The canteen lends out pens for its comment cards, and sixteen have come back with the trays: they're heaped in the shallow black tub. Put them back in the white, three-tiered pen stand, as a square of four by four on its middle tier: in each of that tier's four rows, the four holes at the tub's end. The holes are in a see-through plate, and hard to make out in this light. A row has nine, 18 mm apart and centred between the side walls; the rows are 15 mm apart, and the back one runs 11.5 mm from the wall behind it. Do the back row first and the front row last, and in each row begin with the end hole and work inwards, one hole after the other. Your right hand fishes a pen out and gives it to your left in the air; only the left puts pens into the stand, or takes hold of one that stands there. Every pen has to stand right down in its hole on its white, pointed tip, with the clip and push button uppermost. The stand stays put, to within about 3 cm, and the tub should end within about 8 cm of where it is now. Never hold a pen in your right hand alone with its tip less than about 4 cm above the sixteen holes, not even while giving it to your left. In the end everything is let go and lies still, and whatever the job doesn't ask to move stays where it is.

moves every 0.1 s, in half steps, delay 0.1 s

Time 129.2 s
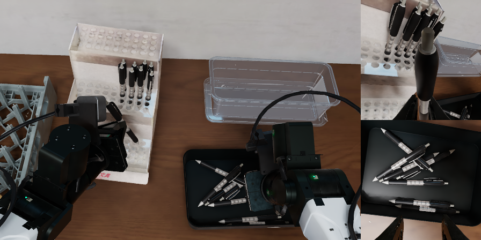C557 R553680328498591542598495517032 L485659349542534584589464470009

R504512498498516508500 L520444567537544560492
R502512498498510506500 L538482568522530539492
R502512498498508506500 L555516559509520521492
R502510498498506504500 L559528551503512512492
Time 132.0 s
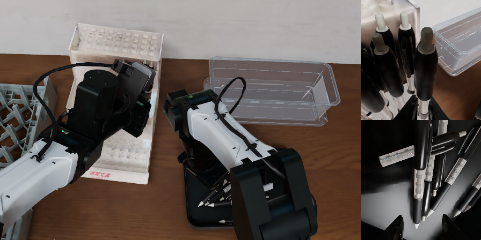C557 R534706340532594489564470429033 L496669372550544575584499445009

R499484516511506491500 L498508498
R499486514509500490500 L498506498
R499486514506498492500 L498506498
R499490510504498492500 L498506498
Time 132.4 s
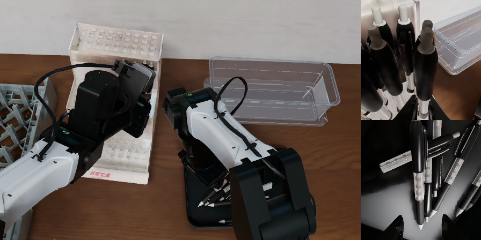C557 R534705341533594491559471424033 L497670372550544575584499445009

R500496504 L498504498
L498506498
L498504498
L498506498
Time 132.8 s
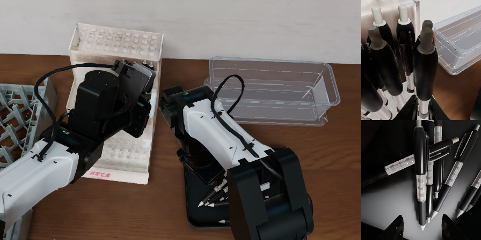C557 R534704342536593492558471424033 L497670372550544575584499445009

L498506498
L498504498
L498504500
L498504500
R500526492492500500493 L498504498498498500514
R501550482482500499493 L498504500498498500506
R501546482484500499500 L498504500
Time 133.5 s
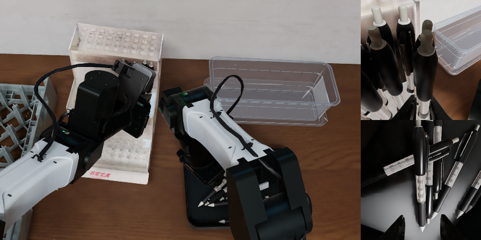C557 R535707342538592489558468425026 L497670372550544575584499445018

R499526488490500501500 L498504498
R496504494 L494502492
R494500496 L491500485
R496500496 L474490463
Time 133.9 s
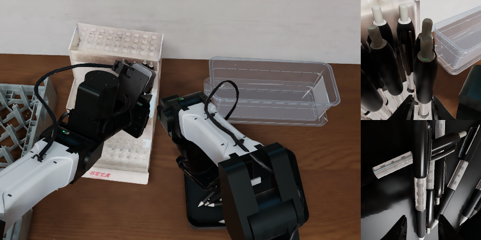C557 R535710341539591486557464426026 L496671371549545574584499445015

R496500496 L459470442
R498512492494500502500 L446440415501494488513
R501524488492500500500 L441420403501486476513
R503534486488500497500 L458440386487466447507
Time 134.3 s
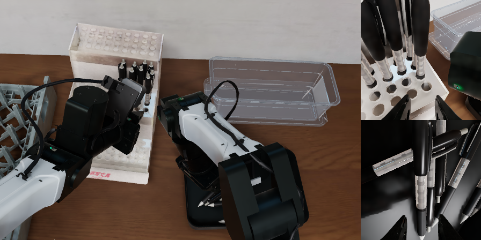C557 R535711340538591485558464427026 L491670361548547574585497447024

R505538484486500497500 L479472377474450423500
R505530488490500497500 L499506370464438396500
R502514492 L509522366456432379500
R502506496 L513530378453428369500
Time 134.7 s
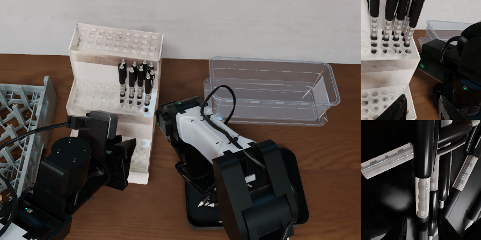C557 R535715339539590481557460428026 L490667339548536580586461466028

R502506496 L516532395453426363500
R502506496 L532536426455428361500
R502506496 L543544450457430364500
R502504496498500500473 L533550476464440390500
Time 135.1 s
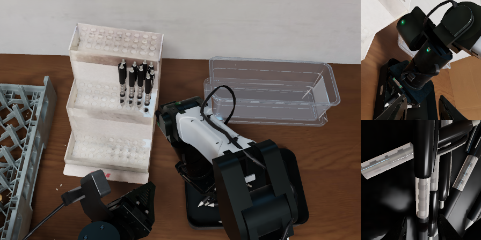C557 R535715339539590481557460428026 L501671321545522587545411499028

R502504496498500500473 L515546489471450414500
R502504496498500500491 L496514502485462443500
R502504496498500500491 L492492506494476466500
R500490500502500500491 L494480508499486480500
